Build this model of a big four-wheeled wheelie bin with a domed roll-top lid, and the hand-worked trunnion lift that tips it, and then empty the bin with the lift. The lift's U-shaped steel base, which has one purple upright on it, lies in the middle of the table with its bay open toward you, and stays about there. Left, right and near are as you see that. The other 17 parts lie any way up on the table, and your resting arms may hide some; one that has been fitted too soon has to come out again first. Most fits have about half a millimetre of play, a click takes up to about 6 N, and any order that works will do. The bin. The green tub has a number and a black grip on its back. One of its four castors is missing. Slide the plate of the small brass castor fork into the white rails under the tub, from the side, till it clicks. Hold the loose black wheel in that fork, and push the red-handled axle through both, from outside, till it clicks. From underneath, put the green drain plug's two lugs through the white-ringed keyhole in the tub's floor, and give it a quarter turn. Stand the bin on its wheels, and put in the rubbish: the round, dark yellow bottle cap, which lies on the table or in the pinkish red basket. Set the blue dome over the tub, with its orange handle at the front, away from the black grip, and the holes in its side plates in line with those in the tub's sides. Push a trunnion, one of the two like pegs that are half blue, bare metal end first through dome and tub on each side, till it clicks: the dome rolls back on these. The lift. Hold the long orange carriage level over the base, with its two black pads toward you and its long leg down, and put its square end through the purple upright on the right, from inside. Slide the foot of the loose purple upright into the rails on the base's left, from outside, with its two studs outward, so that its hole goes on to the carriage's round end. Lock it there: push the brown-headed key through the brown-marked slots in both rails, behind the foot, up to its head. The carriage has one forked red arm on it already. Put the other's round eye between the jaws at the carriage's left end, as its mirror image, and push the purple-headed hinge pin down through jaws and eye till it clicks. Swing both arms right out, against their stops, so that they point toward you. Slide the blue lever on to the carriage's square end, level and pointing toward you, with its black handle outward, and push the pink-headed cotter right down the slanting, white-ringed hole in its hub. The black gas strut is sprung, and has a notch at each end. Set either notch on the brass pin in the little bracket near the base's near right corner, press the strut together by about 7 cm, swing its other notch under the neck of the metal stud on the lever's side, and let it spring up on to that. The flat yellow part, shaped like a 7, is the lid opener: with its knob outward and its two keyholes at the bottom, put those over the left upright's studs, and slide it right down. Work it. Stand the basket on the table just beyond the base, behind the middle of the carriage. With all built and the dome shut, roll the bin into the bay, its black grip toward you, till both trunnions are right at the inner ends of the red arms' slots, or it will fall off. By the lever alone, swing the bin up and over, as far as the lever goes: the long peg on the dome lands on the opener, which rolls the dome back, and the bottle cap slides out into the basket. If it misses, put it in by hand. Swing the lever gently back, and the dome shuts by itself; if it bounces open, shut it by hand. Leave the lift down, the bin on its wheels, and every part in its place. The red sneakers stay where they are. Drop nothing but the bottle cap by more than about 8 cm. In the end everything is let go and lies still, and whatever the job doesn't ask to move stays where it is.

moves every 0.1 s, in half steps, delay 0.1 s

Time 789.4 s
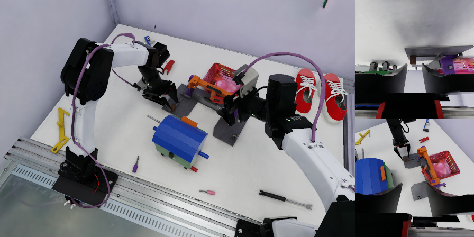C559 R540656358441541569576500565072 L497696383532593483553497585042

L500512494
L500512494
L500512494
L500512494
L500510494
L500506494
L500502496
hold
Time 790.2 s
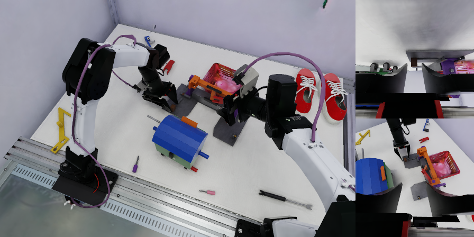C559 R540656358441541569576500565072 L497697383531593481553499585042

hold
hold
L502498499500500500495
L502498499500500500495
L502498499500500500492
L502498499500500500492
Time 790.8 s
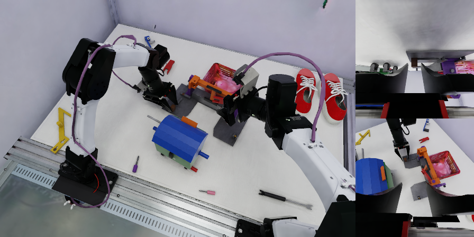C559 R540656358441541569576500565072 L497697383531593481553499585037

L500498500500500500492
L500498500500500500492
L500498500500500500492
L501498502500500500492
L500498500500500500492
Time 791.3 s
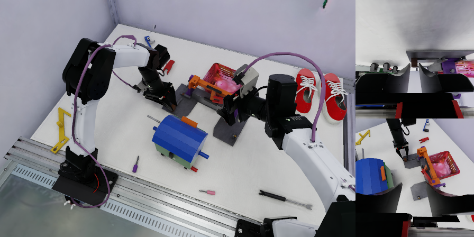C559 R540656358441541569576500565072 L497697383531593481553499585023

L501498502500500500492
L500498500500500500492
L500498500500500500492
L501498502500500500495
L501498502500500500495
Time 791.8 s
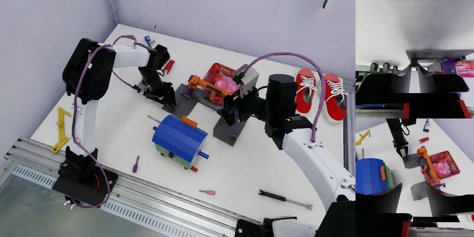C559 R540656358441541569576500565072 L497697383531593481553499585017

L501498502500500500506
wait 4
L500498504
L500498504
L500498506
L498498507
L499498509
L499498509
L499498509
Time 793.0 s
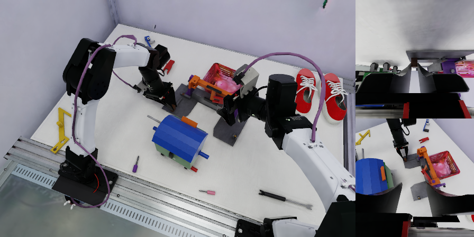C559 R540656358441541569576500565072 L497697383531593480553500585017

L499498509
L498498507
L498498507
L500498504
hold
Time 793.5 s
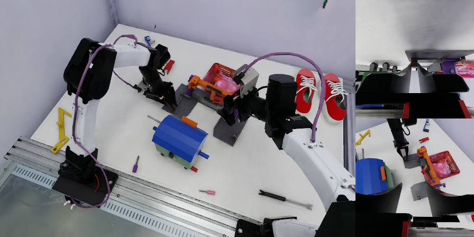C559 R540656358441541569576500565072 L497697383531593480553500585018

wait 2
L499498503
L498498505
L498498505
L496498506
L496498506
L496498506
L496498506
L496498506
L494498507
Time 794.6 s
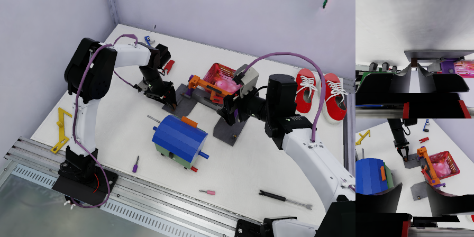C559 R540656358441541569576500565072 L497697384531593480553500585018

L493498505
L493498505
L495498504
L495498504
L495498504
L495498504
L495498504
L495498504
L496498501
L498498501
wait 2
L504498505
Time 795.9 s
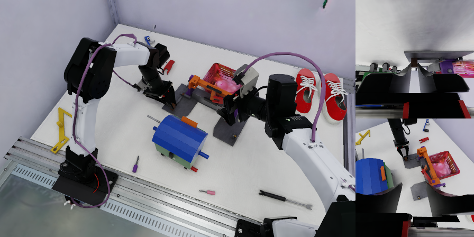C559 R540656358441541569576500565072 L497697384531593480553500585018

L506498511
L506498511
L506500511
L508500510502500499500
L506498511
L509500512
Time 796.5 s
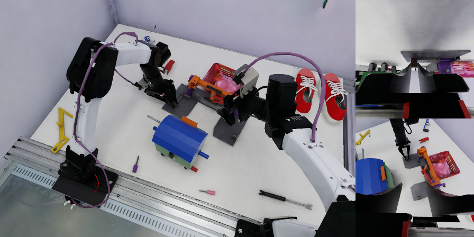C559 R540656358441541569576500565072 L498697386531593480554500584018

L510498515
L513498518
L514498520
L513498518
L511498517
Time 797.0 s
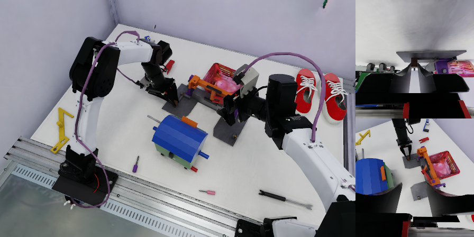C559 R540656358441541569576500565072 L499697388532593481554499584018

L511498517
L511498517
L510498515
L510498515
L510498515
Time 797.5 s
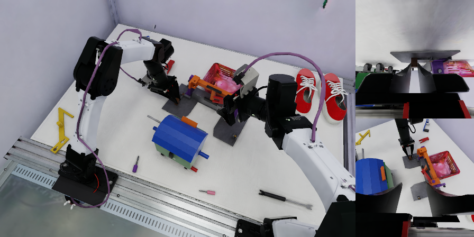C559 R540656358441541569576500565072 L501697391532593481554499584018

L511498517
L511498517
L510498515
L510498515
L510498515
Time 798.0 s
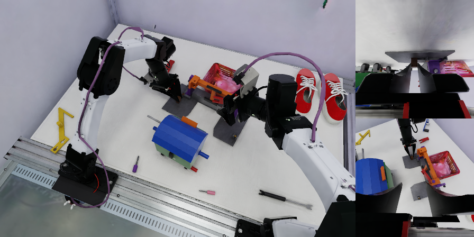C559 R540656358441541569576500565072 L503697393532593481554499584018

L511498517
L511498517
L511498517
L510498515
L510498515502496499500
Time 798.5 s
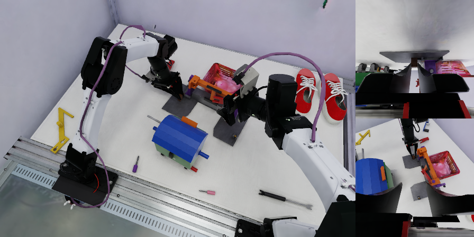C559 R540656358441541569576500565072 L504697396532593480554499584018

L510498515
L511498517
L512498521
L510498515
L510498515
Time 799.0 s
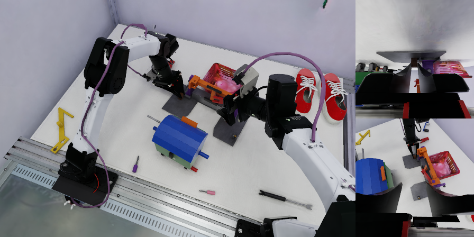C559 R540656358441541569576500565072 L505697397531593479554501584018

L509498514506496498500
L510498515505496496500
L510498515505496496500
L510498515505496496500
L510498515505496496500
L510498515505496496500
L510498515505498496500
L509498512506498498500
L509498512506498498500
L507500512506498498500
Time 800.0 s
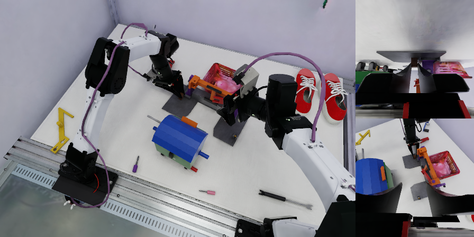C559 R540656358441541569576500565072 L505697397531593478554502584018

L509498512505498496500
L507500512506498498500
L509500512506498498500
L509500512506498498500
L507498512505498496500
L509498512505498496500
L509500512506498498500
L507498512506498498500
L509498512505498496500
L509500512506498498500
L507500512506498498500
L507500512506498498500
L509500512505498496500
L509500512506498498500
L509500512506498498500
L509498512506498498500
L507500512506498498500
L507500512506498498514
L507500512506498498506
L506498511
L501502504
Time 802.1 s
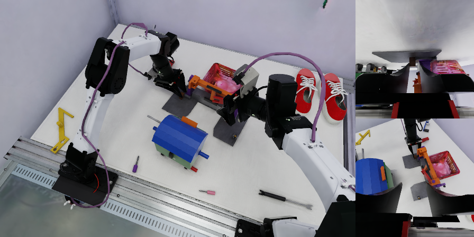C559 R540656358441541569576500565072 L506697399532593481554499584024

L502500506
L505502507
L505500507
L505500509
L508500514506498498500
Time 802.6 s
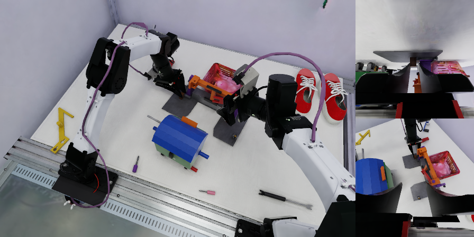C559 R540656358441541569576500565072 L506697399532593480554500584024

L511498517507496495500
L512498519509496495500
L512498519509496495500
L512498519509496495500
L512498519509496495500
L512498519509496495500
L511498517509498495500
L509498518509498495500
L511498517509498495500
L511498517509498495500
L511498517509498495500
L509498518509498495500
R496488500500496496472 L505498509506498498500
R491474499500492489472 L501500502504498499500
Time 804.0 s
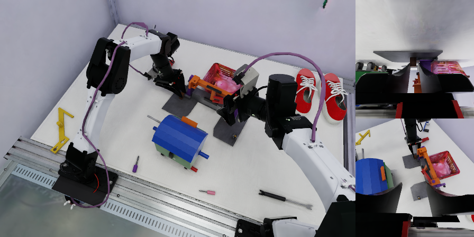C559 R540655358441541569576500565065 L506697399531593479554501584024

R485448495499486481479 L499500496502498499500
R480436486498480473500 L498500494
R473436468494476468500 L496498495
R475448452488472464500 L494492496
R482470447485476465500 L494488496
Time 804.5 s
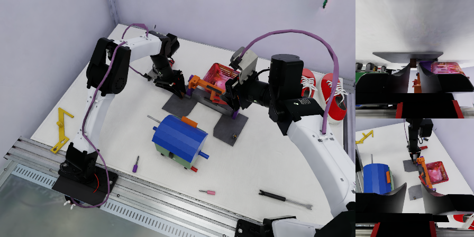C559 R537639359439542567570488571044 L506698398532593479553501585024

R483480438483472461500 L487472501
R477488429483470460500 L481456505
R463508437484464457500 L467432515504504500500
R450528448486462456500 L454408524506506500500
R465546464487472464500 L458414520508506499500
